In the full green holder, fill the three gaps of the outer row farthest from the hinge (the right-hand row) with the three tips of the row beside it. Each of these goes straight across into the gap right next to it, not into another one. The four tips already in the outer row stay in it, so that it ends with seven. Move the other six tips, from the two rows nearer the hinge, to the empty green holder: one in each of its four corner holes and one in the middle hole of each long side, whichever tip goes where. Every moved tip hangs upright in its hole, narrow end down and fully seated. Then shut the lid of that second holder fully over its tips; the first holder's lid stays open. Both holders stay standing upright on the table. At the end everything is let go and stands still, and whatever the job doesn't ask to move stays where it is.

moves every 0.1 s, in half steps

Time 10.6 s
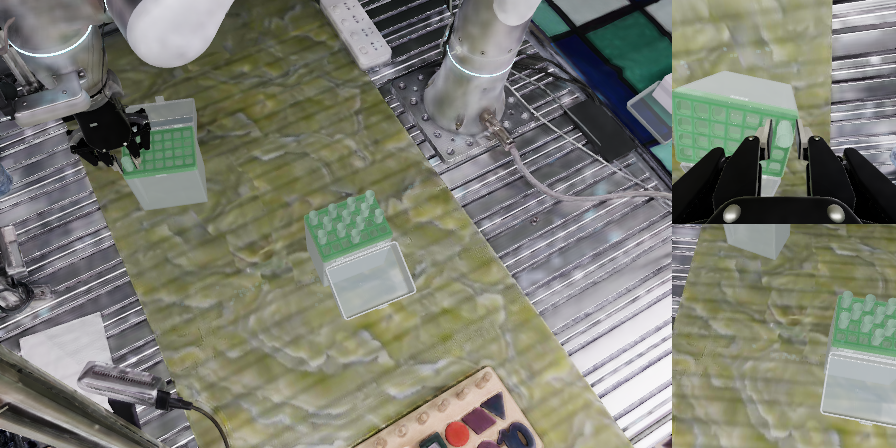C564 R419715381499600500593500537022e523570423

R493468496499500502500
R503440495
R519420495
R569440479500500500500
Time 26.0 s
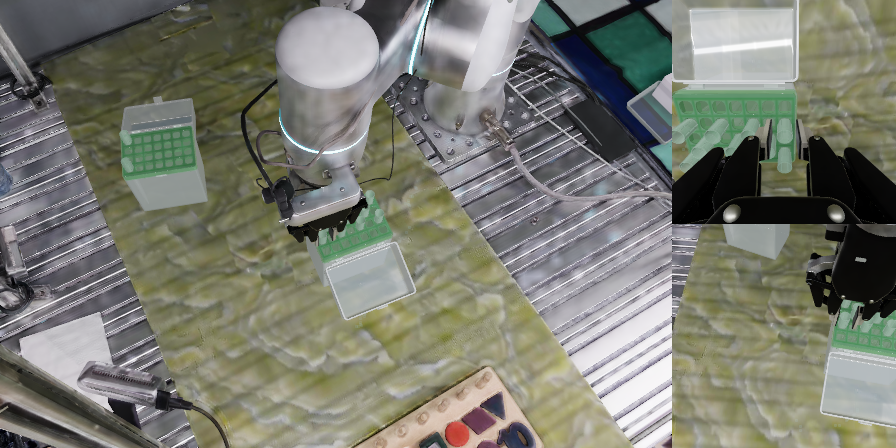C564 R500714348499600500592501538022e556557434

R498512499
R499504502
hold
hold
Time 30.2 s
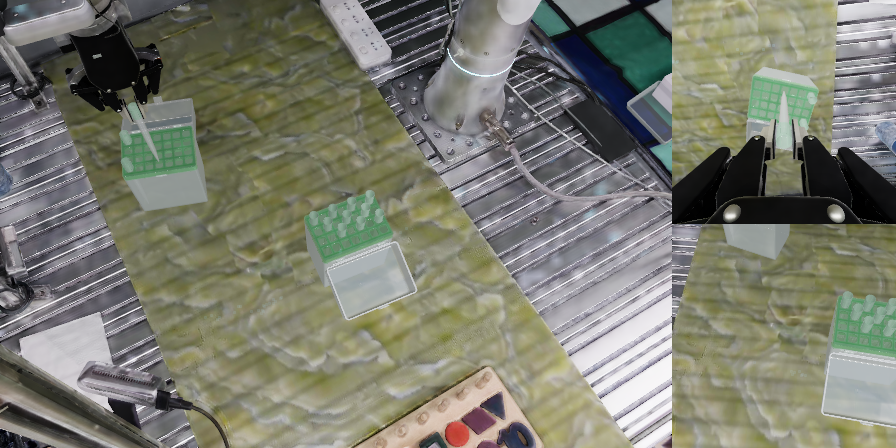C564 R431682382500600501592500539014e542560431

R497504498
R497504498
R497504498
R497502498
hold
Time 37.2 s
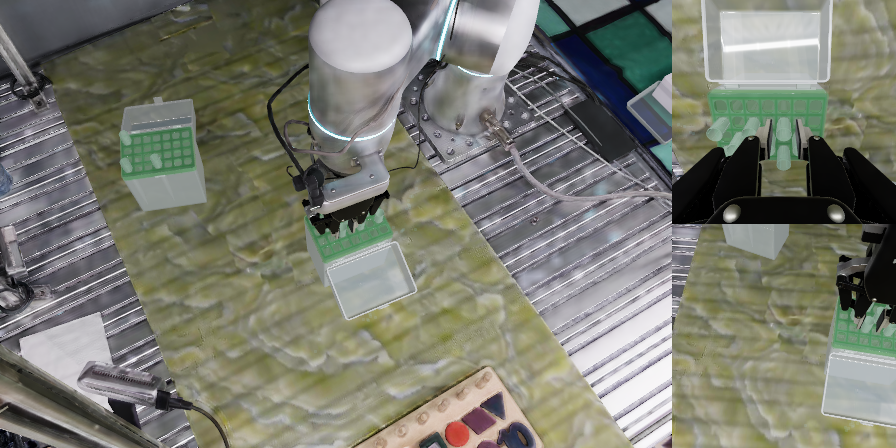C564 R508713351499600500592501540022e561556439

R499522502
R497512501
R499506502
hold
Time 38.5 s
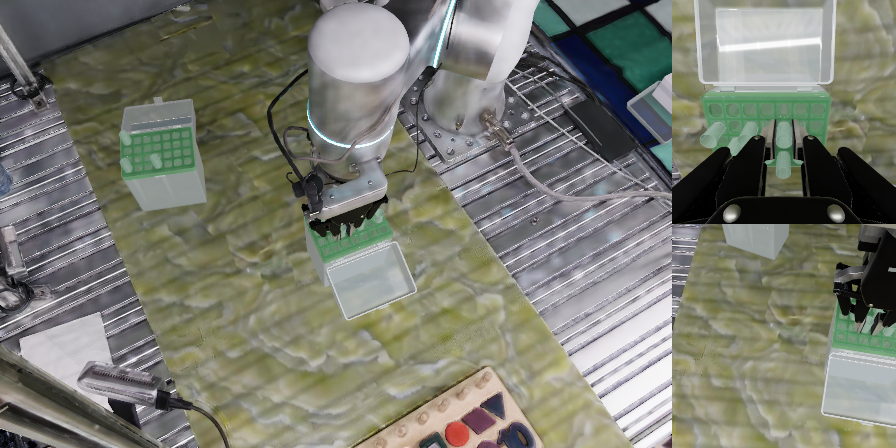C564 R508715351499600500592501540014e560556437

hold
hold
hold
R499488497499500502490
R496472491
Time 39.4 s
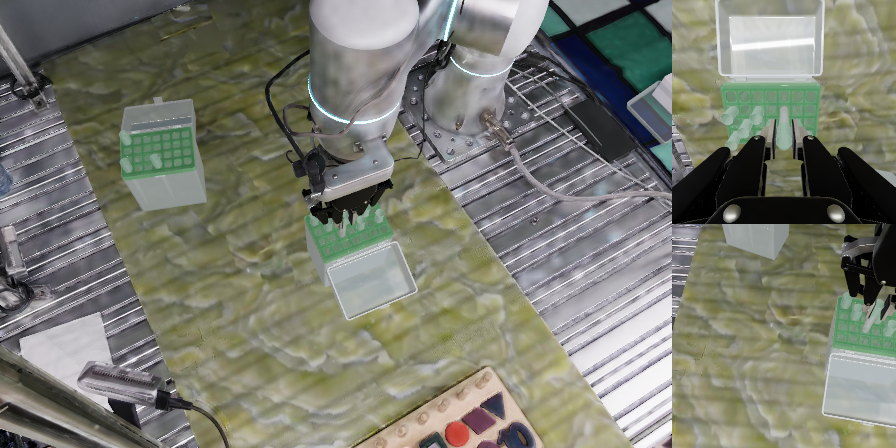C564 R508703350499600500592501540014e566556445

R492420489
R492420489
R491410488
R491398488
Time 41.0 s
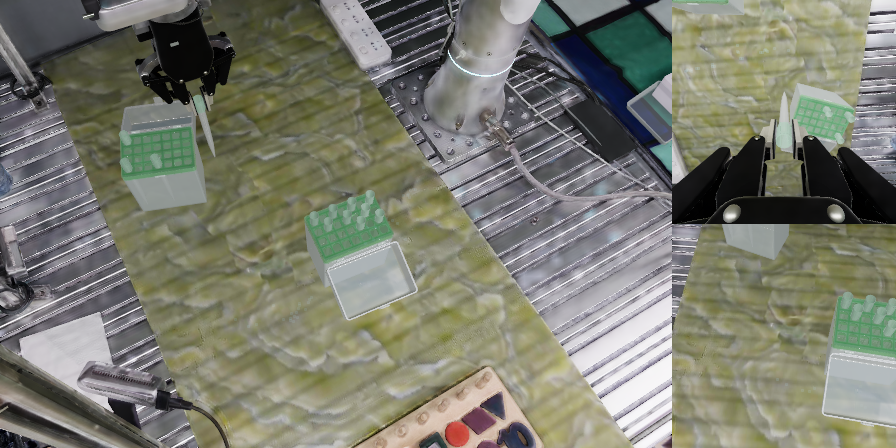C564 R453674382500600500591500542014e560556442

R366502572
R369504571
R397522557
R427540544501504498490
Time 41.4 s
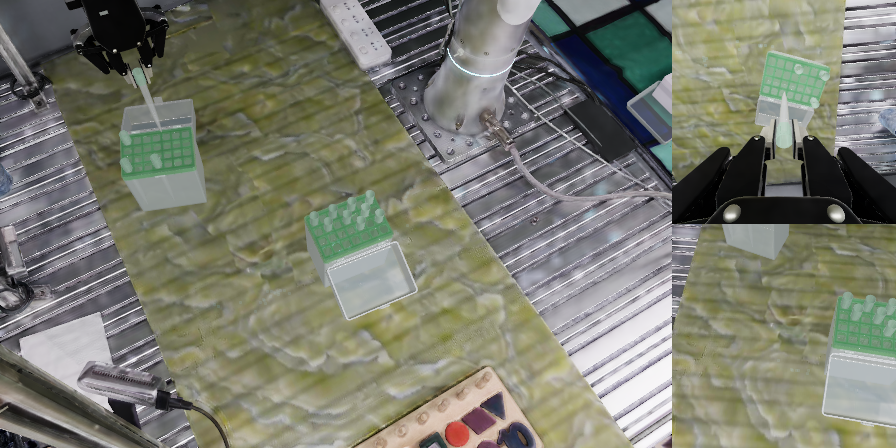C564 R432676394499600500591501541014e548558435

R461542520
R478536506
R490518497
R496510500
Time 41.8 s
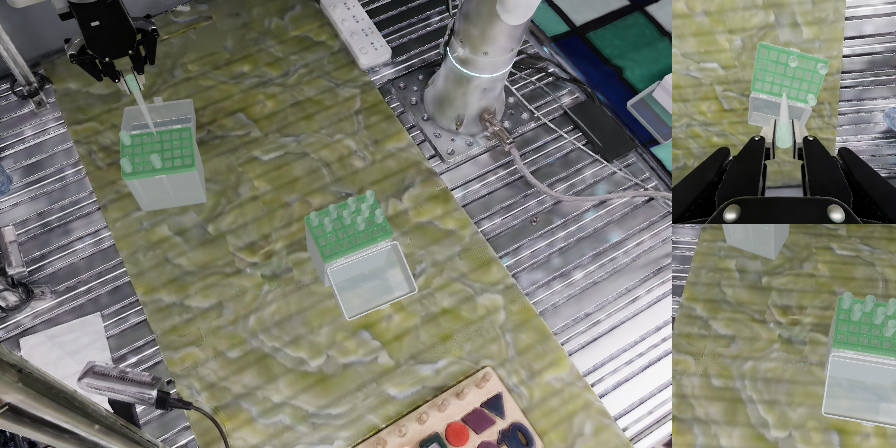C564 R429682395500600500591500540014e543560432

R496502500
hold
hold
hold
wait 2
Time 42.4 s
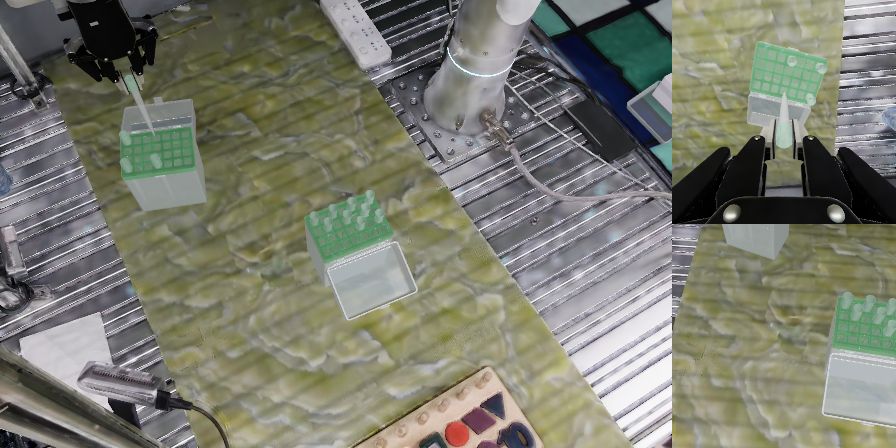C564 R428682395500600500592500540014e543560432

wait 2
R503506499
R507510499
R509516500
R506516501
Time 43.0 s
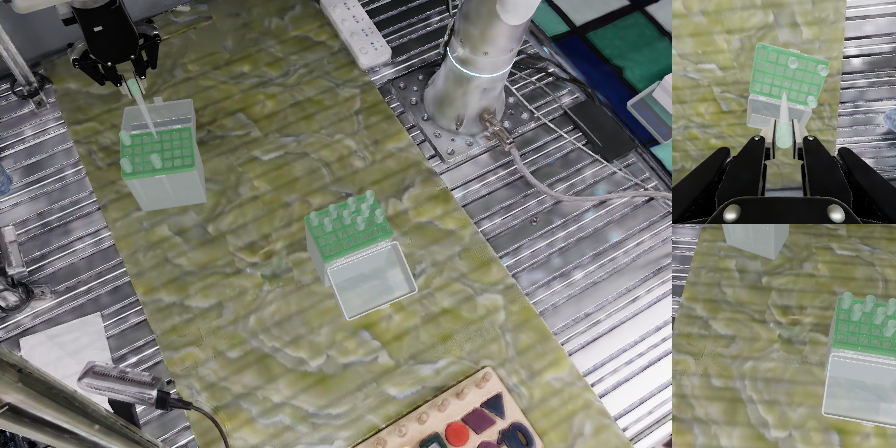C564 R429684395500600500591500541014e543560432

R505520503
R506524506
R508548507
R508566507502502497490
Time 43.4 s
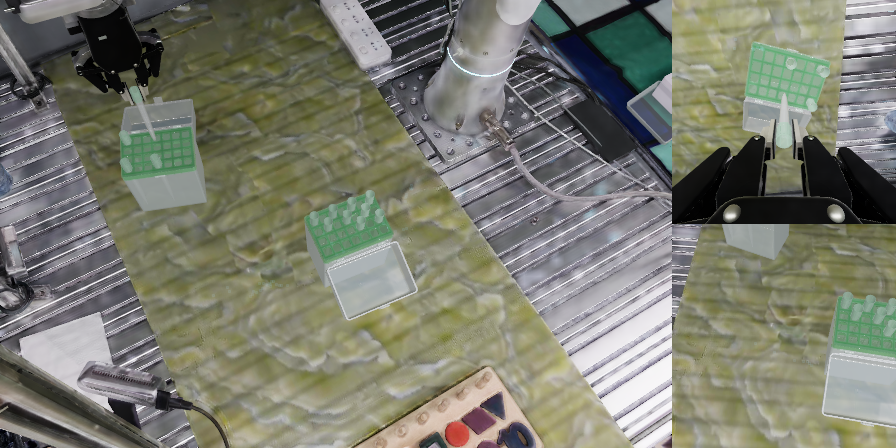C564 R428690395499600500592501540014e542560432

R512582507
R509584505
R506584506
R506584506
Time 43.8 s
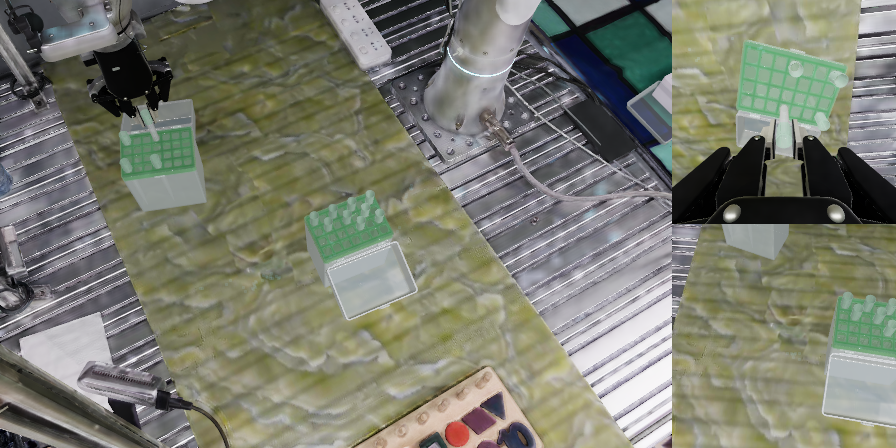C564 R428705395500600500592500540014e536563428

R506568506501500498490
R505554503
R502536501500500500490
R498526499
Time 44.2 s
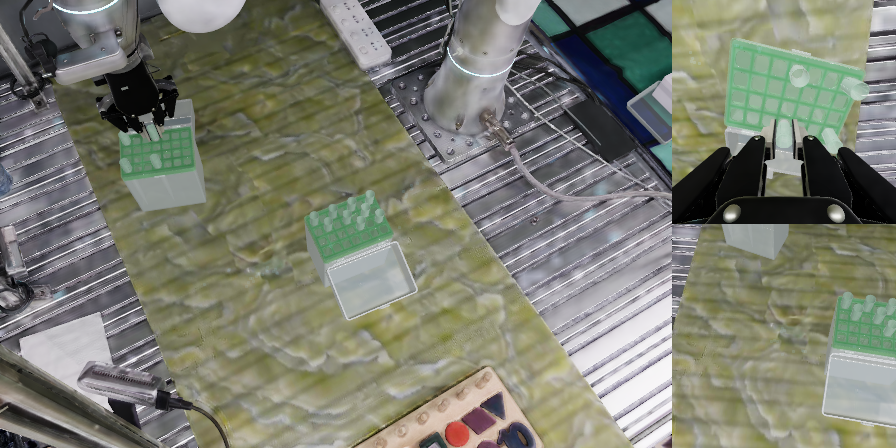C564 R428714395500600500592500540014e532565426

R500514500
R502506501
hold
hold
hold
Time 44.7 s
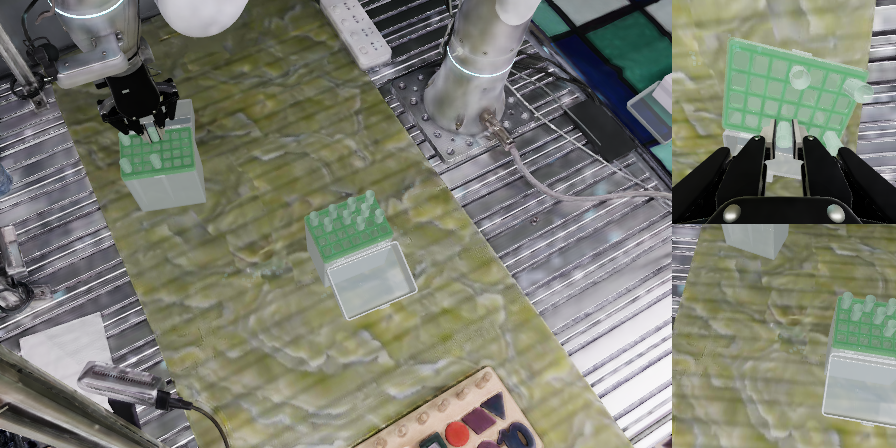C564 R428716395500600500592500540014e531565425

R502502501500500500514
R502502501500500500508
R502502501500500500508
hold
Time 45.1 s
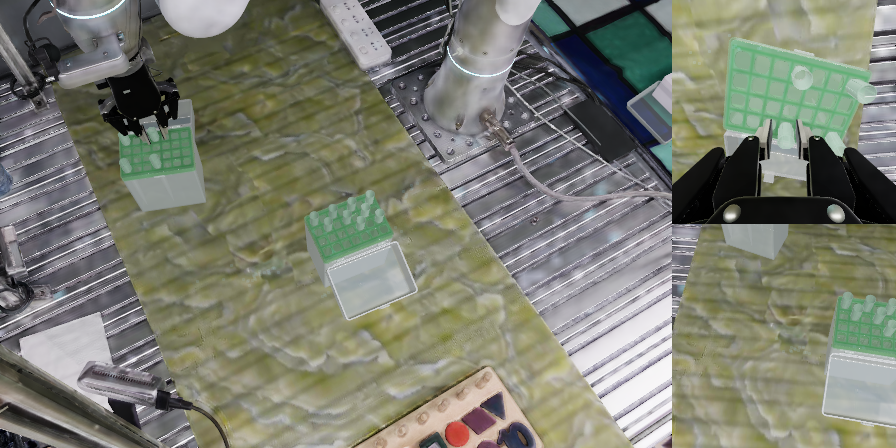C564 R428716395500600500592500540022e531565425

hold
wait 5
R495484497499500502500
R491468495
R501440494
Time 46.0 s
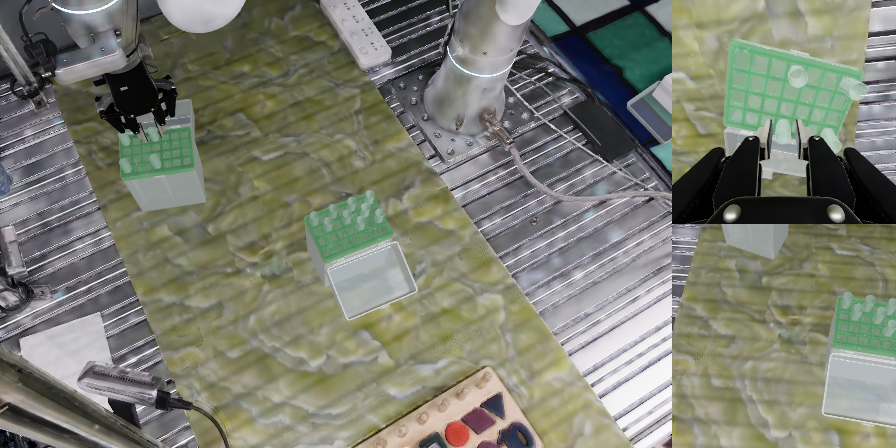C564 R428713395500600500592500540022e533564427

R510420494
R559436473
R603466452500498500500
R641494437502494497500
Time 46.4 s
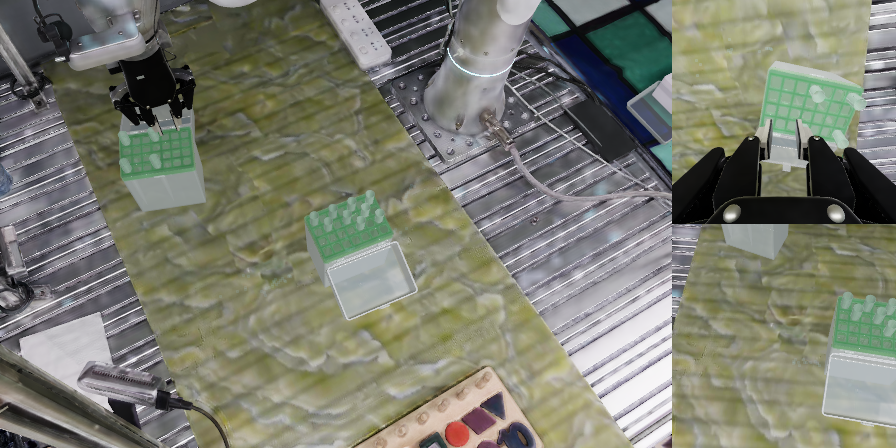C564 R437703391499600499593501538022e543560431

R641502437
R638500437
R637500439
R638500437499494502500
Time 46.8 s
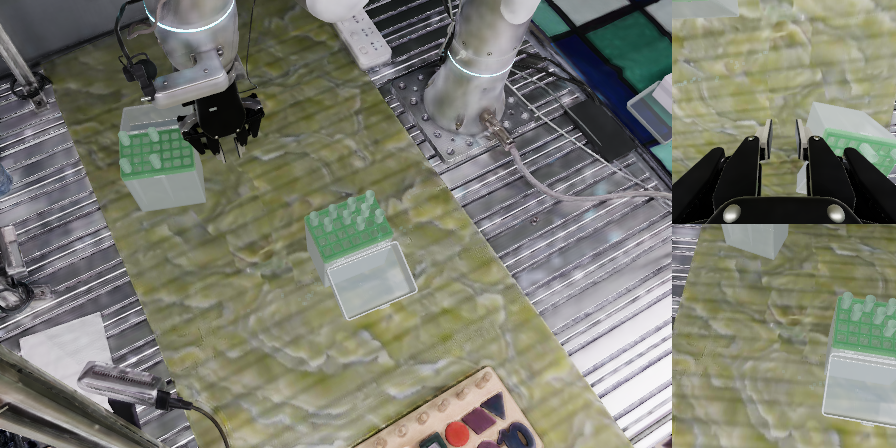C564 R467703377500600500593500538022e557557439

R636500436501494503500
R637500439502494501500
R635500438500492500500
R637500439500492500500
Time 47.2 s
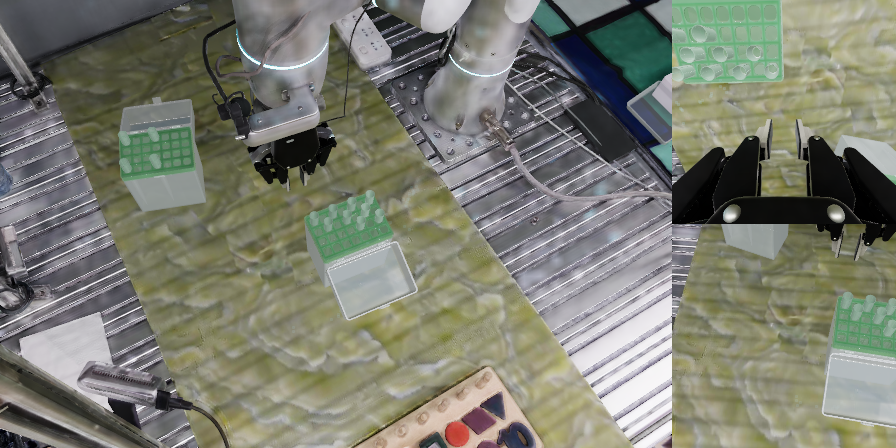C564 R492703365499600500592501538022e566556446

R637502439502494501500
R622510447502494501500
R606520458501494498500
R562528475
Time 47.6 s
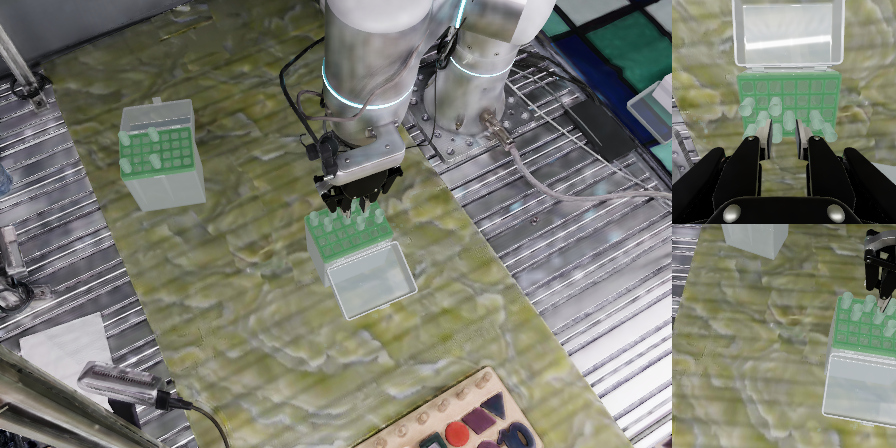C564 R512705356500600500592500539022e569556448

R526532487500496500500
R508524498
R507512504
hold
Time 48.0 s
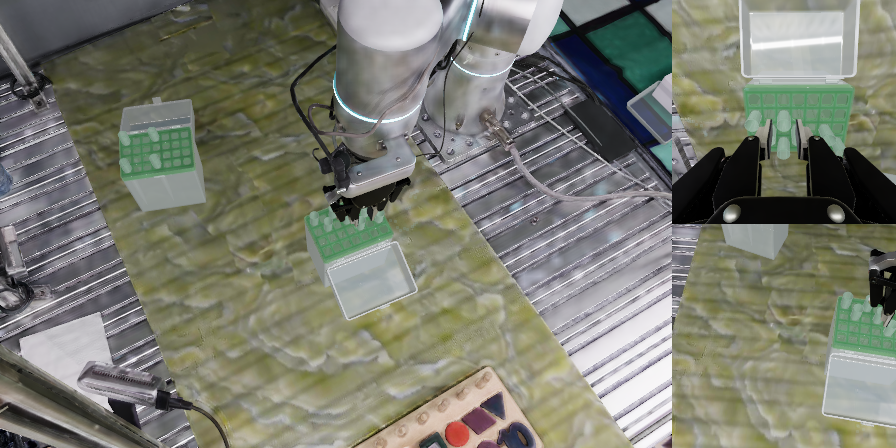C564 R516709354500600500592500540022e567556446

hold
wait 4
R501508503
R502516505
R504526509
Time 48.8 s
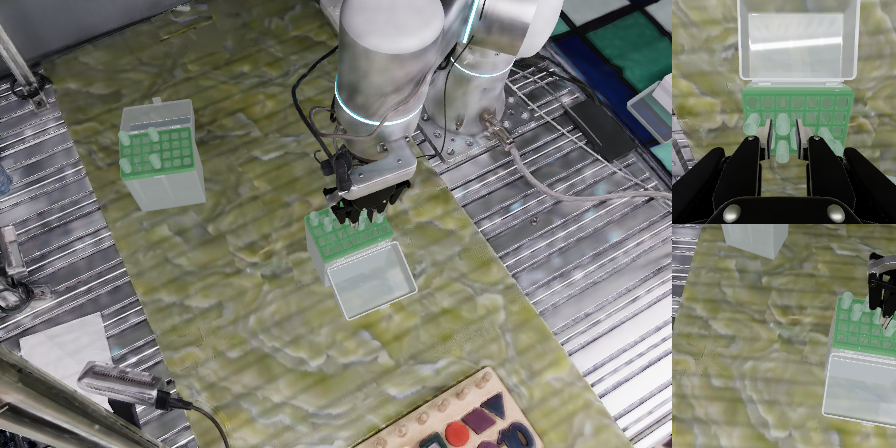C564 R516711354499600499592501540022e566556445

R502530508
R503528504
R500524500
R500514500
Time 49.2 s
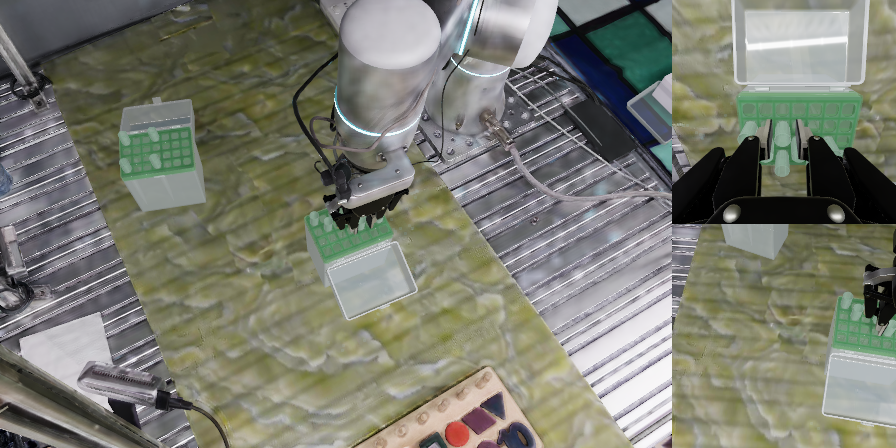C564 R516715354499600500592501540022e564556442

R501506503
hold
hold
R499500502500500500478
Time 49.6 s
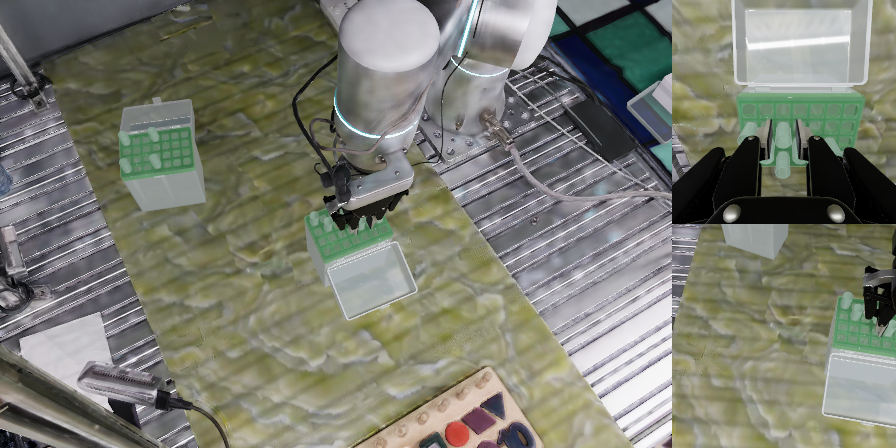C564 R516715354500600500592500540022e564556442

R499500502500500500478
R499500502500500500479
R499500502500500500486
R499500502500500500486
R500500500500500500486
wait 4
R498484495499500502490
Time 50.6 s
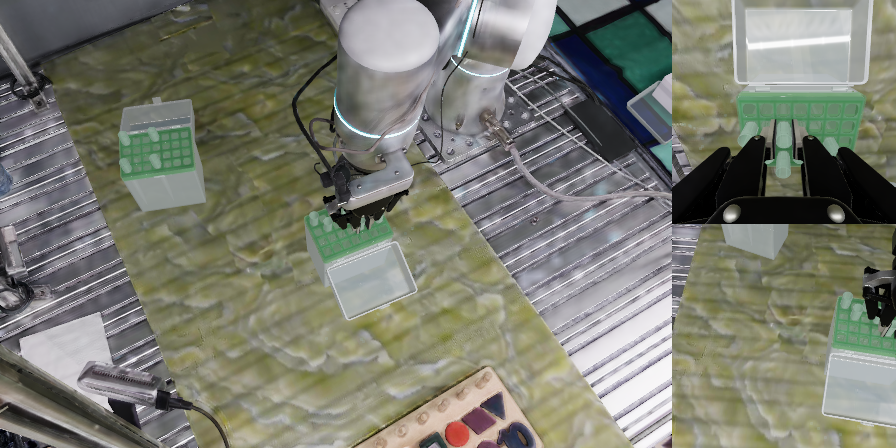C564 R516715354499600500592501540014e564556443

R497468489496498503490
R498442487
R499426490
R496416486
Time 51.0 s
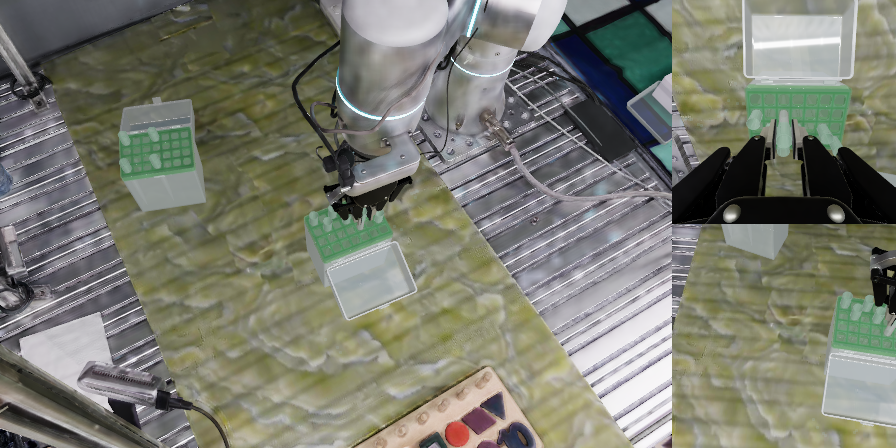C564 R516705354499600500591501541014e569556448

R495416488
R495416488
R495416488495502502490
R495402488
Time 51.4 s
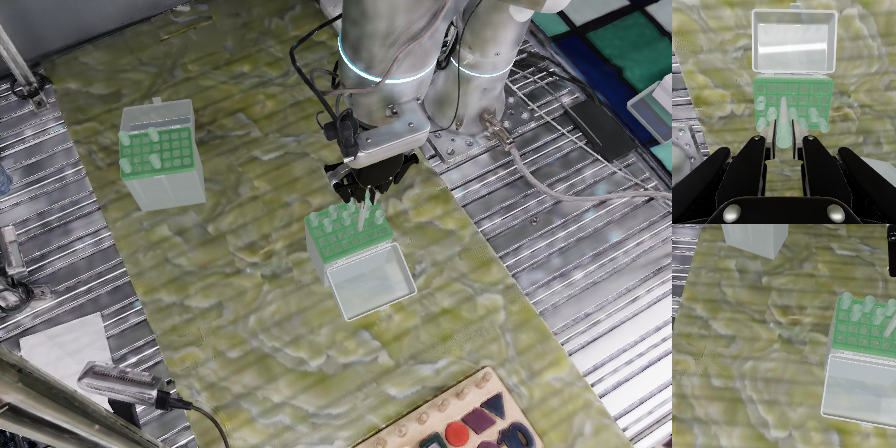C564 R516690353499600499591501541014e574557455

R497388494
R473394508497502501490
R452410524500502500490
R413452552
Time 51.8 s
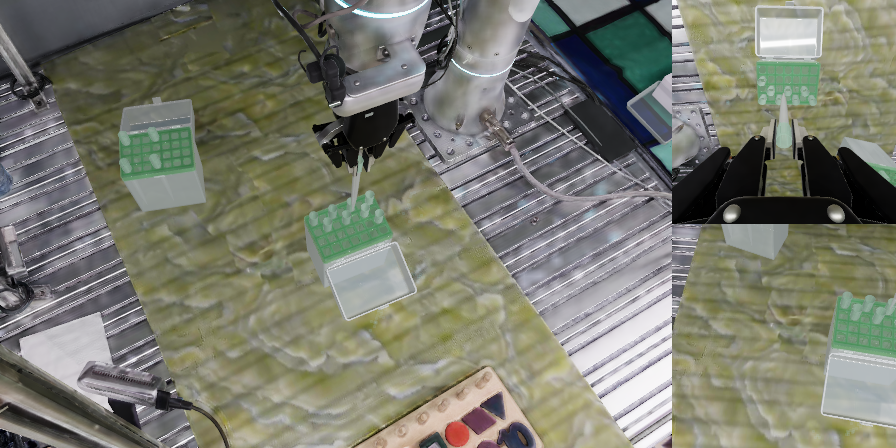C564 R510673357499600499591501542014e578558459

R385484566501502498490
R372504582502506497490
R370508581501506498490
R369506578500506500490
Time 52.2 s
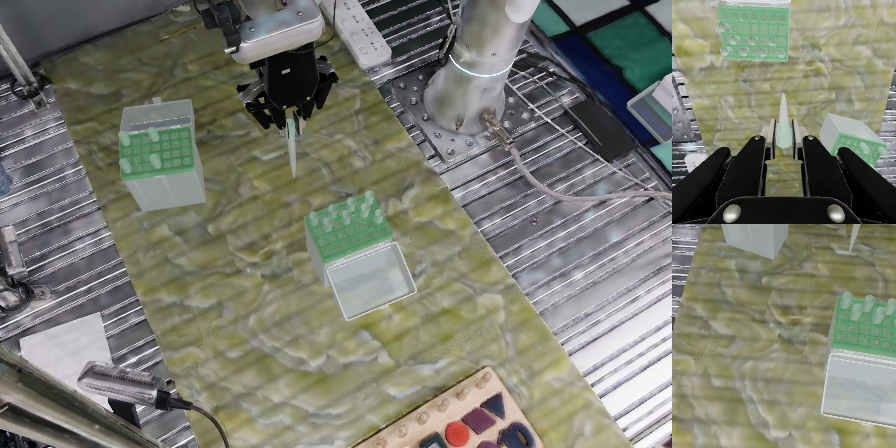C564 R486673371500600500590500543014e575557455

R367504574500506500490
R364504575500506500490
R364504575500506500490
R365504578500506500490
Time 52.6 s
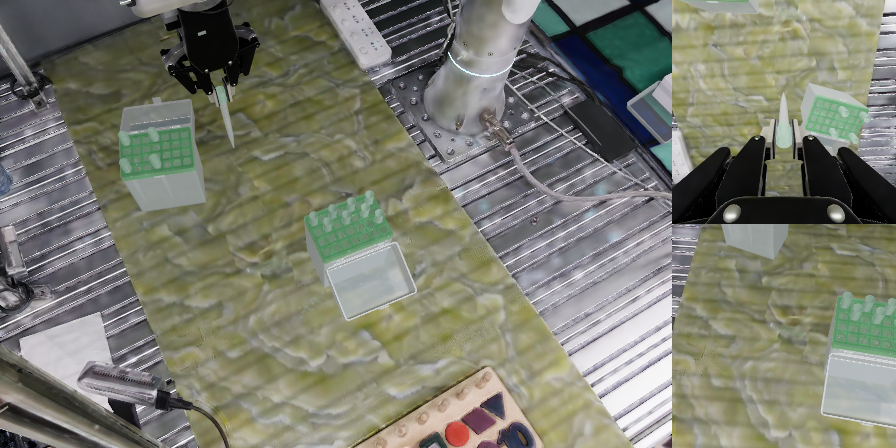C564 R464674384500600500590500543014e568556448

R365506578502506501490
R389520564503506499490
R415536549
R455540523
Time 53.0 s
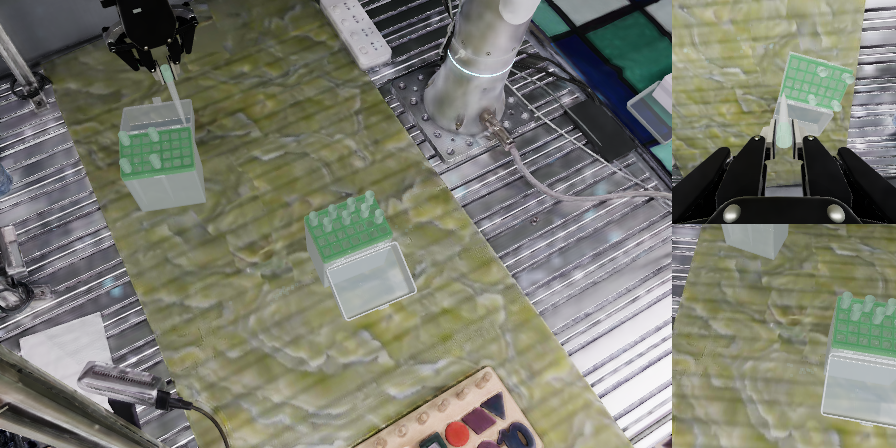C564 R441678397500600501591500541014e556557440

R481538505497504501490
R495522497
R503512502
hold
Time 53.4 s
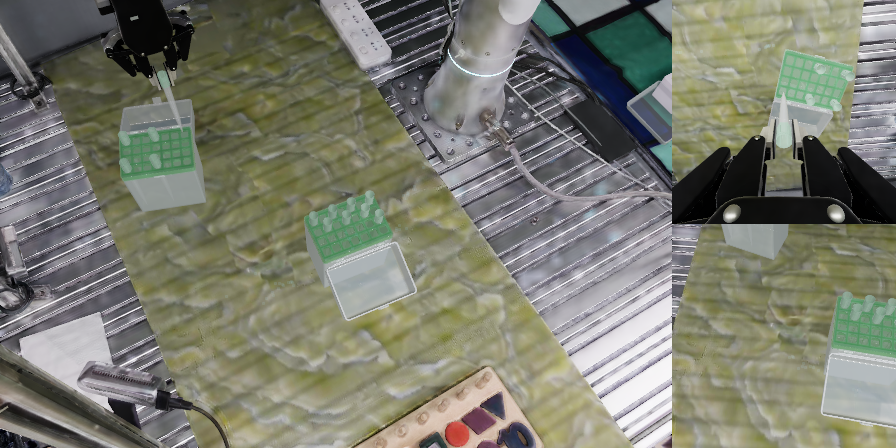C564 R440682397499600500591501540014e554557438

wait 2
R501506498
R502512497501500498490
R505516498
R504518497
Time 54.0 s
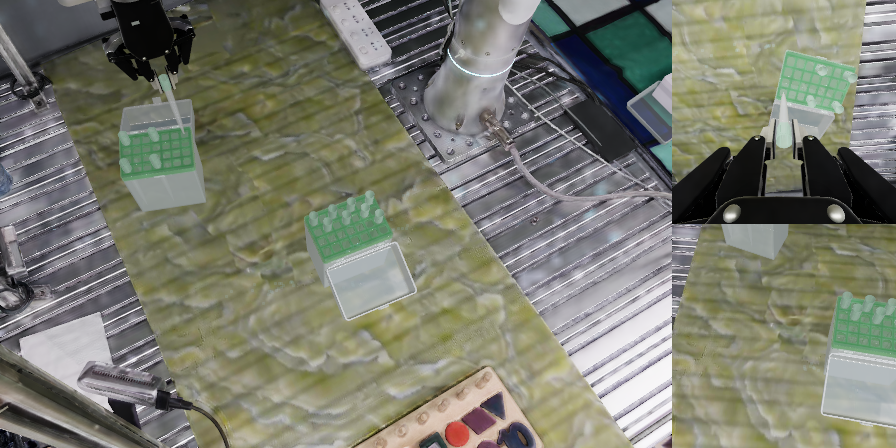C564 R440684397499600500591501540014e553557438

R504522500
R508526502
R509548505502500497490
R509566505
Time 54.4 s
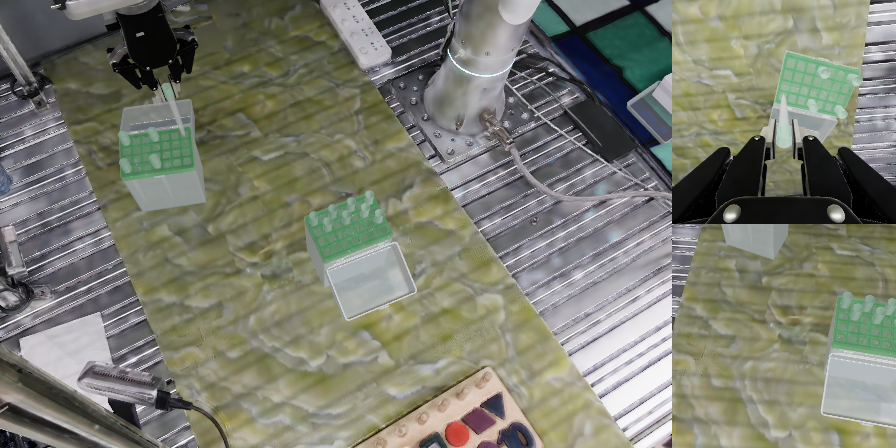C564 R440690397499600500591501540014e551557436

R509580508
R511584509
R509584508
R509584505
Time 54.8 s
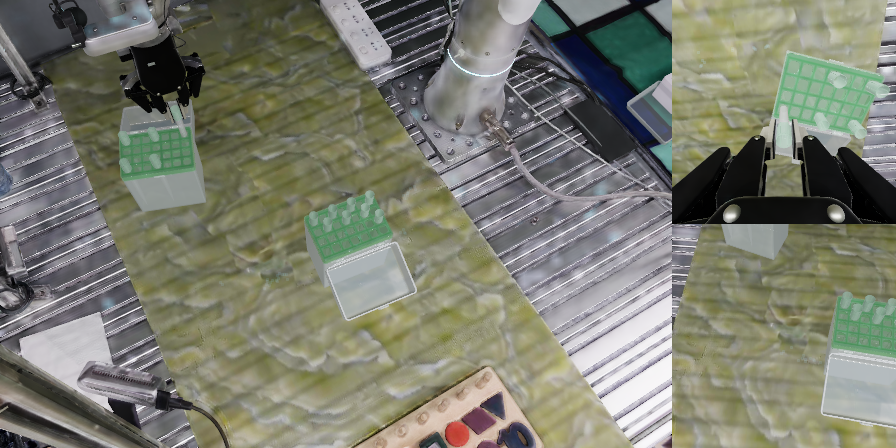C564 R440705397499600500591501540014e545559433

R507570504
R505554503501500498490
R500536500
R498526499499500502490
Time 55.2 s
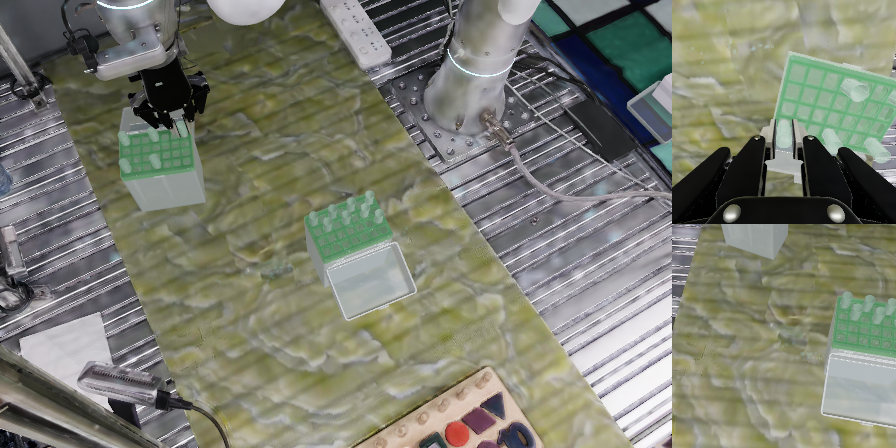C564 R440714397500600500591500540014e541561429

R498514499
R503508502
hold
hold
hold
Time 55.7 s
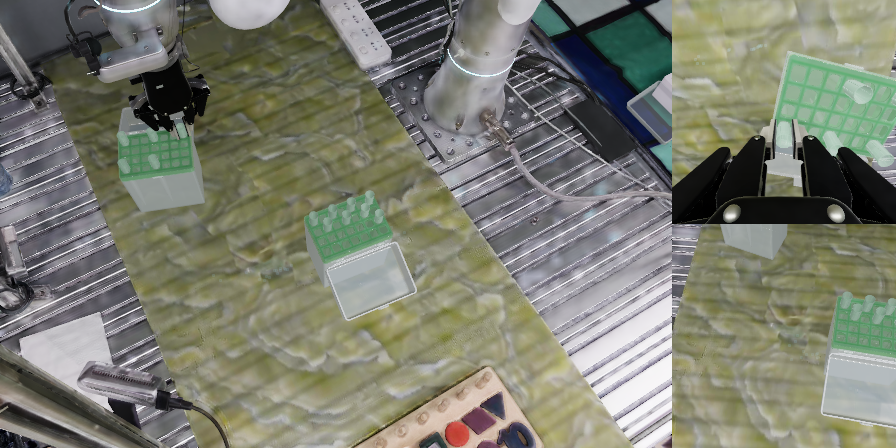C564 R440715397499600500591501540014e540561429

R503502499501500498514
R503502499501500498508
R502502501501500498508
R503500502
